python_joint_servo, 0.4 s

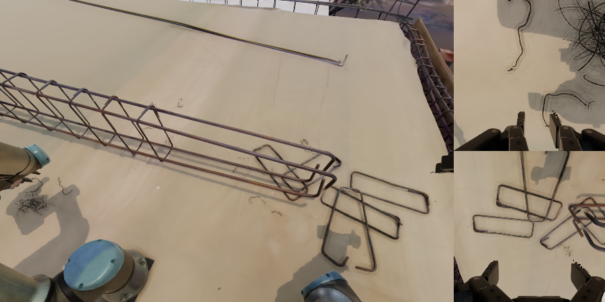R joints 46 -126 108 -94 -70 -41, 378 -405 418, 48 2 -88, -3 100 1, 87. L joints 154 -71 120 -160 -104 -13, 191 898 60, 36 20 -91, -91 28 -30, 33. Camera 1 -1 800, 59 19 -79, 30 -95 0
right.servo_j([0.797, -2.198, 1.894, -1.640, -1.224, -0.720])
right.gripper.move(0.087)
left.servo_j([2.688, -1.240, 2.100, -2.791, -1.816, -0.235])
left.gripper.move(0.033)

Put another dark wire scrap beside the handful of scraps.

left.servo_j([2.458, -1.357, 2.166, -2.656, -1.803, -0.368])
left.gripper.move(0.032)
